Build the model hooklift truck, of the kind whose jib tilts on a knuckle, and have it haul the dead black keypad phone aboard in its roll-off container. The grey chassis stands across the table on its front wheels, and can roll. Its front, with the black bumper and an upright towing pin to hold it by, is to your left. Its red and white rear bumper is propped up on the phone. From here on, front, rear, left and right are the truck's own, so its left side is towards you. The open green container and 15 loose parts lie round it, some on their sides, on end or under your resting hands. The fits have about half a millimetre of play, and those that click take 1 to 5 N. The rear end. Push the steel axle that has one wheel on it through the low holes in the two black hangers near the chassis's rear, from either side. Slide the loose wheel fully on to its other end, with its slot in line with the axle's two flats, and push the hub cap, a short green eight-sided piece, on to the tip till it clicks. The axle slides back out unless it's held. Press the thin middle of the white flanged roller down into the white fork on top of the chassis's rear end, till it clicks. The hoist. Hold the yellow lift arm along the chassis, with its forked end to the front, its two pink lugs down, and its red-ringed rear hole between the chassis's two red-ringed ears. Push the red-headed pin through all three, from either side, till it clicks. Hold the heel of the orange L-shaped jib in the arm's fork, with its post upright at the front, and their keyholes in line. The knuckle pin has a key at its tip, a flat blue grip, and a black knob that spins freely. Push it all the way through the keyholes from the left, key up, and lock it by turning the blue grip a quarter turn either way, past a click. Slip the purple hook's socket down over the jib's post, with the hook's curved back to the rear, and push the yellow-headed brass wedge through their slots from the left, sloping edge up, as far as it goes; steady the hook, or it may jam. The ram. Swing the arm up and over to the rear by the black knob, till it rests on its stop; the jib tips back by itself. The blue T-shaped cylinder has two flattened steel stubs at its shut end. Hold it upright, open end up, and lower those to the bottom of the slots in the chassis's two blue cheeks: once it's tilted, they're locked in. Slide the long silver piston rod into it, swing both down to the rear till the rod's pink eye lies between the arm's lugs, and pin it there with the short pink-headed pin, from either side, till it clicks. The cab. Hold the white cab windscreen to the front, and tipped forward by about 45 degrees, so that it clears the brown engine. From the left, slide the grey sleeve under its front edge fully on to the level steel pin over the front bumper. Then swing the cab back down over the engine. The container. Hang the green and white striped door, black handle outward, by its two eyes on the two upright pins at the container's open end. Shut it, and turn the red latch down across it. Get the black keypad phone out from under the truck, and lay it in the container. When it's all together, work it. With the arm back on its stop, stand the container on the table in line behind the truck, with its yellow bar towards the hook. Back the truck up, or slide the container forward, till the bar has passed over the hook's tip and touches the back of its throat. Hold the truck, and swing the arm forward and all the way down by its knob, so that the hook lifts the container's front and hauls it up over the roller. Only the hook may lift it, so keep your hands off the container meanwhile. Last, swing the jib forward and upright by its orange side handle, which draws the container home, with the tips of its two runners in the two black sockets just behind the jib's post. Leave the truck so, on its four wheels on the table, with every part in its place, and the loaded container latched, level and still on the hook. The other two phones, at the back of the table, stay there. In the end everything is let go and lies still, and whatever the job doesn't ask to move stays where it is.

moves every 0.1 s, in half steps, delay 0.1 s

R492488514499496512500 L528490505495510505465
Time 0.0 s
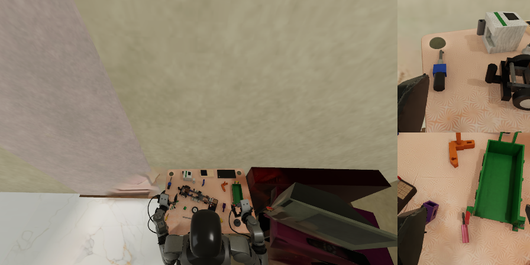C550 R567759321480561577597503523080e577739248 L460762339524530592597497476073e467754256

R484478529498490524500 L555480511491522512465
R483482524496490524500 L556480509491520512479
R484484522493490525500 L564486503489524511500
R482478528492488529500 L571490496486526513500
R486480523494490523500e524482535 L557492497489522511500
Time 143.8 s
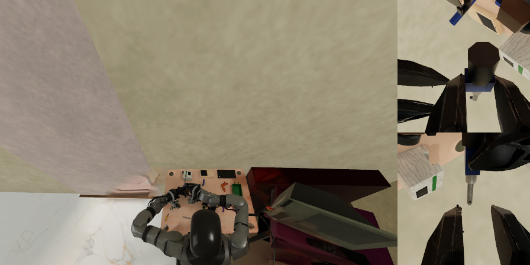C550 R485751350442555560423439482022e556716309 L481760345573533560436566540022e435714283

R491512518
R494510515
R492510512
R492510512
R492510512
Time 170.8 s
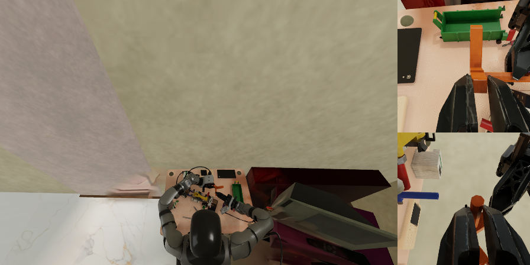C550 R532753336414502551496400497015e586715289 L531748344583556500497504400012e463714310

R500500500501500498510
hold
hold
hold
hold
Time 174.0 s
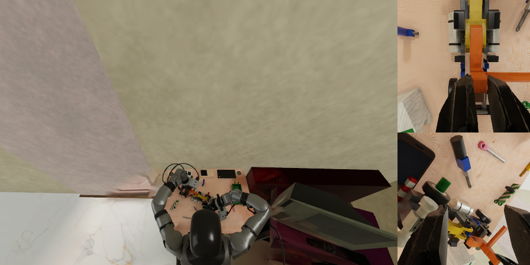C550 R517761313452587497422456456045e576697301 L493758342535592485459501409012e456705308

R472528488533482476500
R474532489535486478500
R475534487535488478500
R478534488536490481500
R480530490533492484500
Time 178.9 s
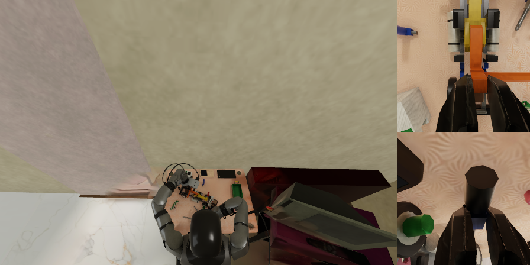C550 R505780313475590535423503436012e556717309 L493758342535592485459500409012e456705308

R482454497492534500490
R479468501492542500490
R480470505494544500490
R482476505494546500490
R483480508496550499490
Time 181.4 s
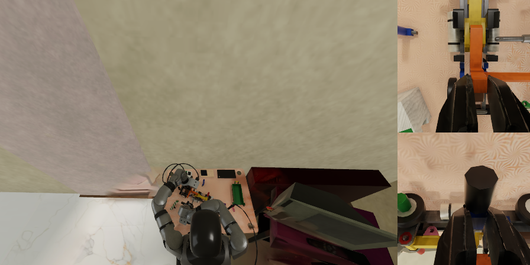C550 R493774321519591538408503539012e526715305 L493758342535592485459500409012e456705308

R500496506e494488500
R503498505
hold
hold
hold
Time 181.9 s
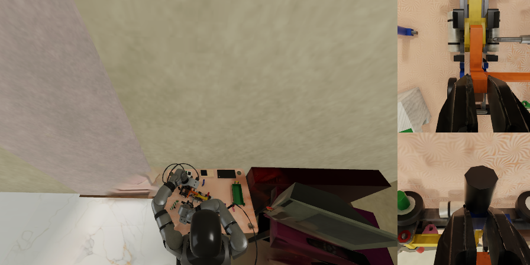C550 R493774322519591538408503539012e525714305 L493758342535592485459500409012e456705308

R499498502 L500502500
R500496506498502501490 L502506499
R502496507496502501490 L501506498
R502498507493502502490
R501498504
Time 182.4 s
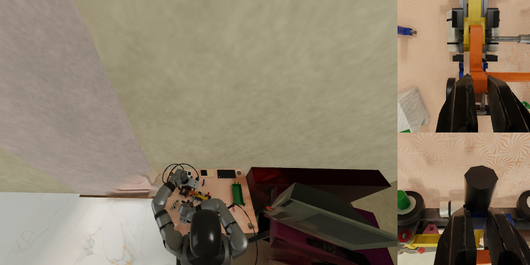C550 R493774323519592535408503540012e526713305 L493759342535592485460500408012e456706308

Re498488501
Re496490501
hold
hold
hold
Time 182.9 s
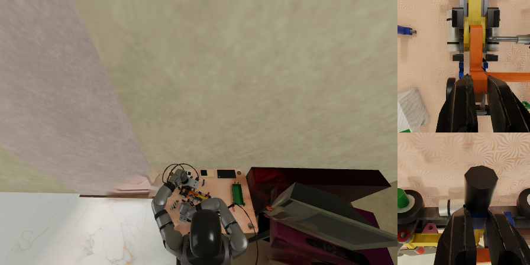C550 R493774323519592534409503541012e526712306 L493759342535592485460500408012e456706308

hold
hold
L502498501
L504498501502502499490
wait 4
L502500501
L502502499
L502504499
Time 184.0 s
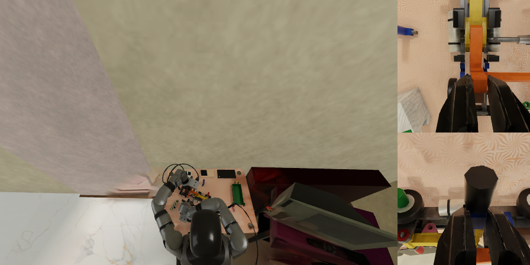C550 R493774323518592535409503540012e526712306 L493759342535592486459501409012e456706308

L501508498
L500508500
L500508500
L500506500
L501504498
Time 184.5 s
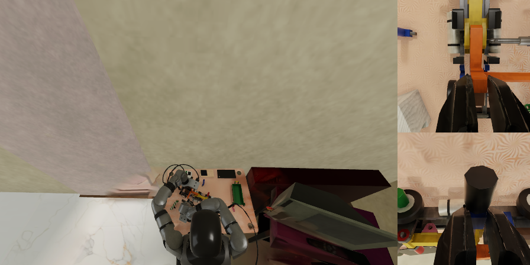C550 R493774323518592535409503540012e526712306 L494760341536592485459502409012e456706308

hold
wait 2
L500508500
L500512500
L500514500499500502490
L497512503
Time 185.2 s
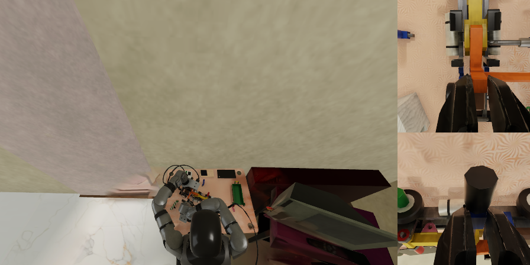C550 R493774323518592535409503540012e526712306 L494762341535592485459501409012e456707308

L497508503
L498506501
L498504499
L498504499
L501504498
L500504500
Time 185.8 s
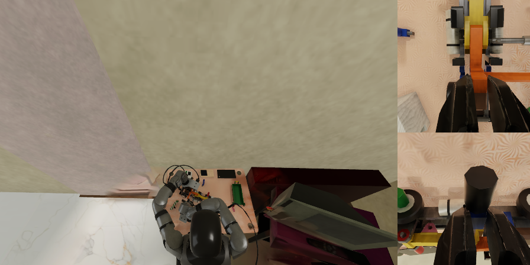C550 R493774323518592535409503540012e526712306 L494763342535593485459501409012e456708308

hold
hold
hold
hold
hold
L500502500
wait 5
R501500498
hold
hold
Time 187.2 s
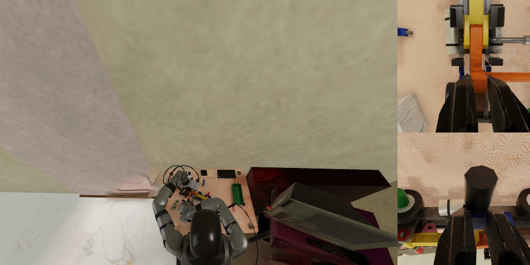C550 R493774323518592535409503540012e526712306 L494763342535593485459501409012e457708308

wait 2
R501500502
R501500504
R503500505
R505500505
R506500510
R506500510
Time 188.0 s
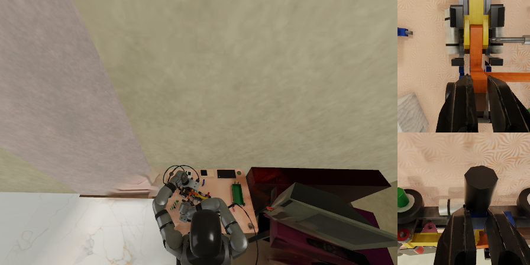C550 R494774324518592535409503540012e526712306 L494763342535593485459501409012e457708308

R505500512
R507500514
R505500512
R502500507e499490502
R503500505e498490501
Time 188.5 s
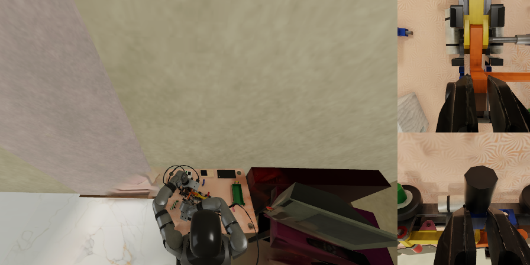C550 R494774325518592535408503540012e527711306 L494763342535593485459501409012e457708308

R503500505
hold
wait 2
R503500505
R504500509
R505500512 L499498502
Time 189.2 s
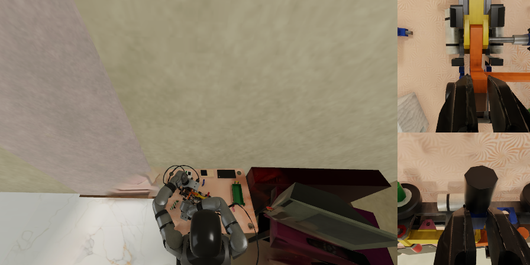C550 R495774326518592534409503540012e527711307 L494763342535593485459501409012e457708308

R507500512499500502490
R507500514
R507500512
R506500510
R505500512
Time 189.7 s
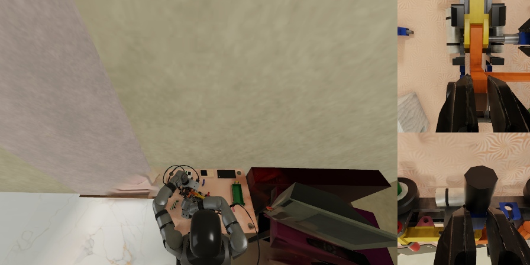C550 R496774329517592534408502540012e528710307 L494763342535593486459501409012e457708308

R507500514 L502498501499500502490
R507500514
R507498514502502501490 L501500498
R508498517 L499502496499502502490
R509496519504504501490 L498504493498502501490
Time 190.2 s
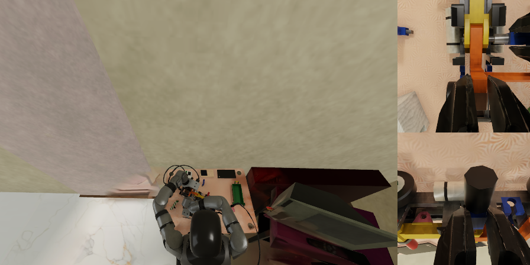C550 R497774331517592535409502540012e529710308 L494763342534593485459501409012e457708309

R511494520504504499490 L494506492495502503490
R508494517504504499490 L494506492
R507494514 L496506493
R507494514 L496506491
R504496507 L498504493
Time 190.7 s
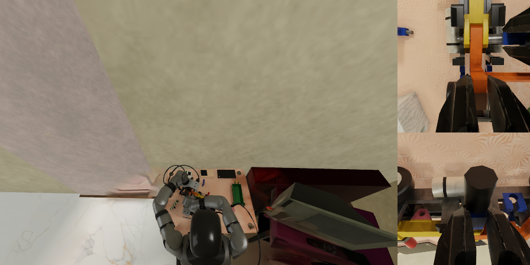C550 R497774332517592535409502540012e530710308 L494763342534593485458501409012e457708309

R501498502502502501490 L499502496498500501490
R501498498500500500490 L498502499499500502490
R498500493 L499500502502500501490
R498500493
R499500496
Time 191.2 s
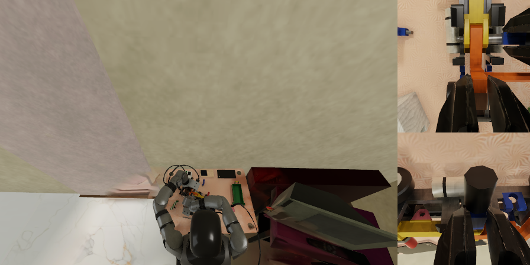C550 R497774332517592535409501541012e530710308 L494763342534593485458501409012e457708309

R499500496
R499500496
R499500496
R499500496
R499500496
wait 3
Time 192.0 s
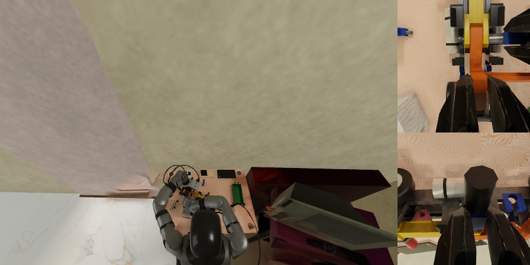C550 R497774331517592535409501541012e532710308 L494763342534593485458501409013e457708309

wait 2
R500500500505500514490 L500500500500500500514
R500500500512502526490 L500500500500500500513
R498500499515502535490 L501500498500500500509
R498500499517502538490
R496500499517500538490 L498486501
R496500501519500538490 L493472504
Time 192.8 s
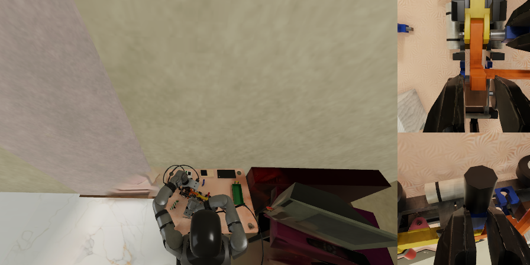C550 R497773332495589545412474540012e538713310 L493762342533593486459501409023e457707308

R498502499514500531490 L491464504
R498502499510500523490 L493464502
R498504499506500516490 L498468501
R498504499505500514490 L500474500
R498504499505500512490 L502478501
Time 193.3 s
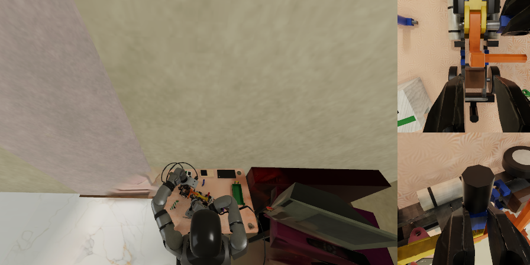C550 R497773332484585551417461539014e543716310 L490756343532594486459501409023e456704308

R498504499503500511490 L501478502
R498504499504500509490 L501478502
R498504499504500509490 L499480502
R498504499509500521490 L502486501
R498504499514500533490 L504492501
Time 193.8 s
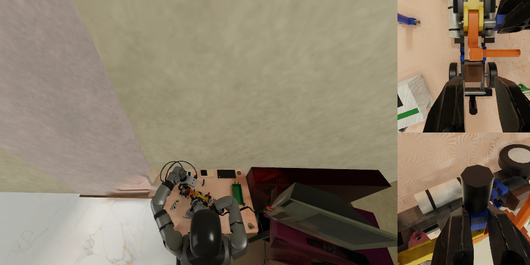C550 R497773332476580554421451537016e547720308 L489753343532594486458500409023e456703308

R498502499517498538490 L506494502
R498502499517498538485 L506494502
R496500499519498538484 L506494500e504488501
R498500499519500538483 L508494500e506486502
R499500498512500524481
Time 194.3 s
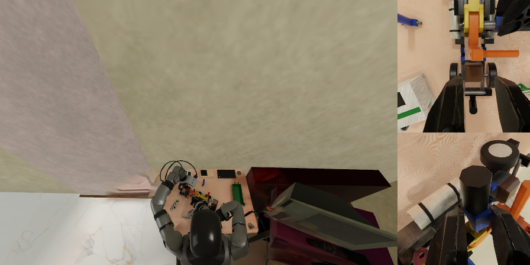C550 R496773332457564563437428530021e553726305 L490752344533593486458501409023e456702308

R501502498505500512480 L499506498
R501504498501500504480
R501504498
R501504498
R501504496
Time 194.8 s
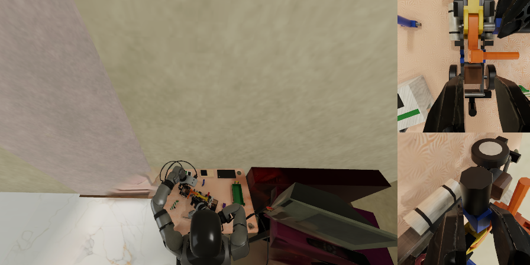C550 R496772332454561565440425528021e556729303 L490753343533593485458500409023e456701308

R501504496
R501504496
R503504497
R503504497
R503504497499500502514
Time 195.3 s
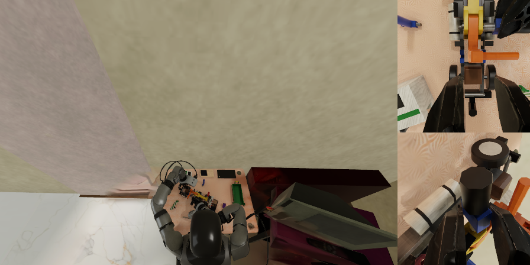C550 R496772332454561565440425528022e556729303 L490753343533593485458501409023e456701308

R503504497499500502511
R501504496498500499507
R493496496
R493498496
R495498497
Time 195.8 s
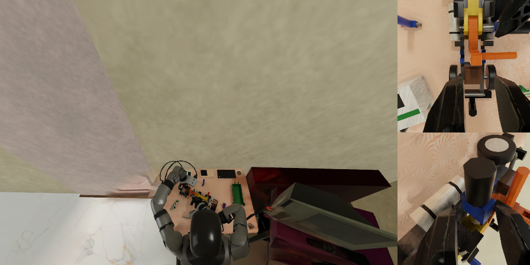C550 R497773332455561565440425529030e555727304 L490753343533593485458501409023e456701308

R496496499493498488500
R498494501486496475500
R504498501480496466500
R505506495476496465500
R507506496477498463489
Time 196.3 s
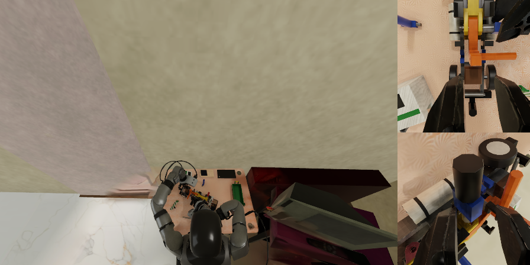C550 R496772332466575556426442533028e551722307 L490753343533593485458501409023e456701308

R509506498477500463489
R510504501484502475493
R508504500490504489500
R506502502
R503500505
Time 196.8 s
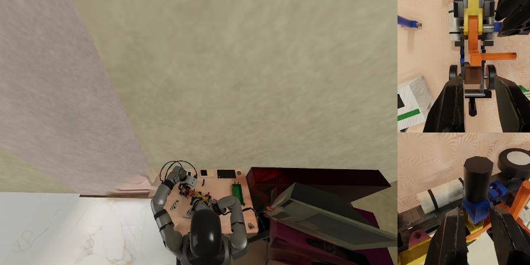C550 R497772332476583549418455536020e548717310 L490753343533593485458501409023e456701308

R503500505
R503500505
hold
hold
R501500502500500500488
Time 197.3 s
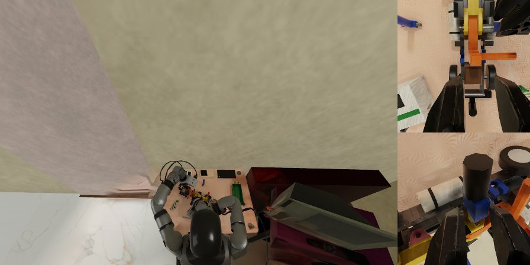C550 R497772332476584549419455537018e548717310 L490753343533593485458501409023e456701308

R502500501500500500488
R502500501500500500492
R502500501500500500493
R502500501500500500493
hold
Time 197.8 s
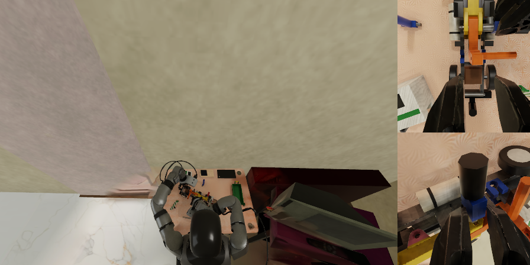C550 R497772332476584549419455537015e549717309 L490753343533593485458501409023e456701308

hold
R502500501507500512490
R501500502514500526490
R499500502517500536490
R499500502519500538490
R499500502521500539490
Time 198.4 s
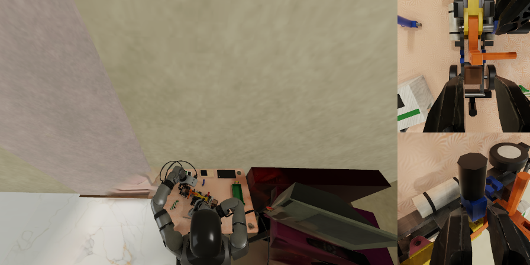C550 R497772333459571557432434532016e555722306 L490753343533593485458501409023e456701308

R501500498519498536490
R501500498513498522490
R498500499506498510490
R498500499
hold
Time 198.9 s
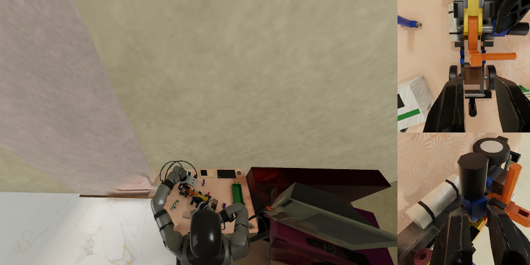C550 R497772333450561561441424527015e559727303 L490753343533593485458501409023e456701308

hold
hold
R500500500500500500517
R500500500500500500517
R499500498500500500512
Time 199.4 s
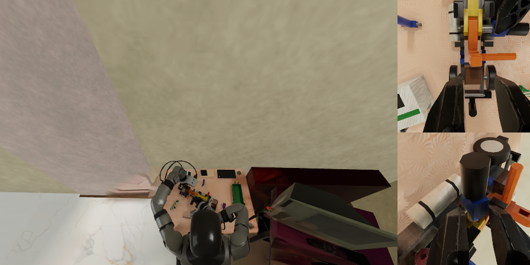C550 R498772333450561561441424528029e560727303 L490753343533593485458501409023e456701308

hold
R496496499
R497498497
R497498497
R495500497495498488500
R497502497488500474500
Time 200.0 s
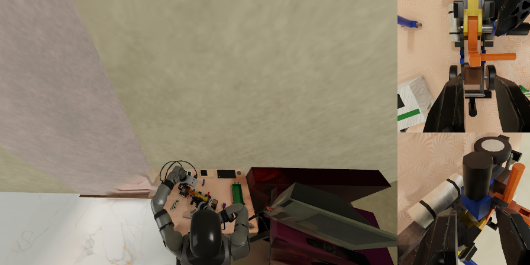C550 R498772333452563561439426528030e558726304 L490753343533593485458501409023e456701308

R501504498483502462500
R505508497480504459500
R509512496480504459500
R513512499480506459500
R509510498480506459500
